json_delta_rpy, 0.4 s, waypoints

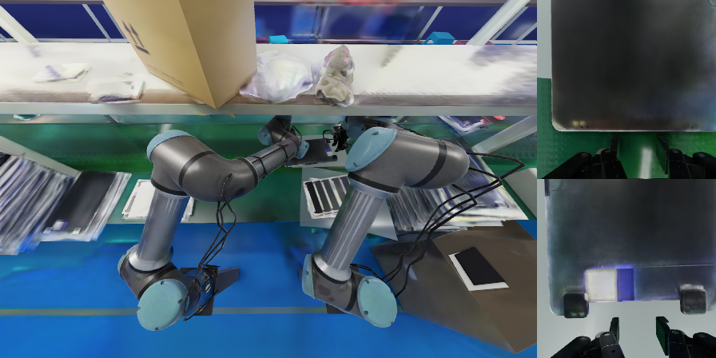R 738 -435 14, 0 0 -100, 99 13 0, 45. L 688 -70 11, 0 0 -100, -99 -13 -1, 45. Camera 107 7 767, 47 -1 -88, -1 -100 1

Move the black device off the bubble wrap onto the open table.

{"right": {"position": {"x": -1.0, "y": 3.0, "z": -0.7}, "rotation": {"roll": 0.1, "pitch": 0.4, "yaw": -0.3}, "grip": 0.51}, "left": {"position": {"x": 1.2, "y": -1.1, "z": 0.1}, "rotation": {"roll": -0.1, "pitch": 0.1, "yaw": -0.7}}}
